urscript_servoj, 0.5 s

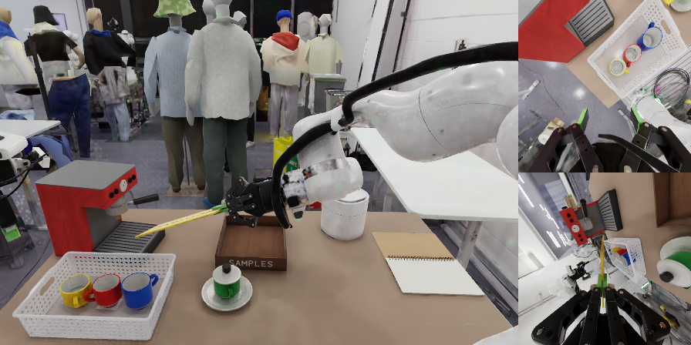R joints -19 7 54 -124 93 131 -13, 460 73 215, 1 95 -31, -37 -28 -89, 4. L joints -8 -47 19 -146 11 105 43, 328 492 233, 6 -4 -100, -64 -77 0, 82. Camera -240 -25 624, 92 0 -40, 1 -100 1
servoj([-0.3338, 0.1142, 0.9480, -2.1681, 1.6236, 2.2887, -0.2319]) # right
rq_move(242) # right
servoj([-0.1378, -0.8186, 0.3288, -2.5427, 0.1863, 1.8291, 0.7577]) # left
rq_move(1) # left

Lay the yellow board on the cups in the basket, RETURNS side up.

servoj([-0.2484, 0.1634, 0.9959, -2.1542, 1.7035, 2.4274, -0.4130]) # right
rq_move(255) # right
servoj([-0.1080, -0.8178, 0.3436, -2.5202, 0.1929, 1.8120, 0.7322]) # left
